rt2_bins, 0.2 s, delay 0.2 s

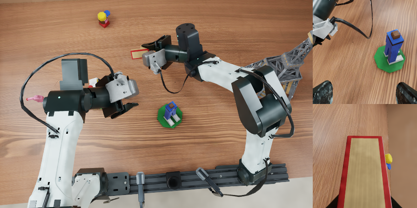R 446 64 117, 40 83 -39, 60 8 79, 31. L 248 115 208, 27 -72 -64, -96 -25 -13, 56. Camera -4 50 883, 31 -1 -95, -7 -100 -1

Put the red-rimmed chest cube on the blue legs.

0 124 122 128 130 153 121 214 121 114 125 124 127 128 102
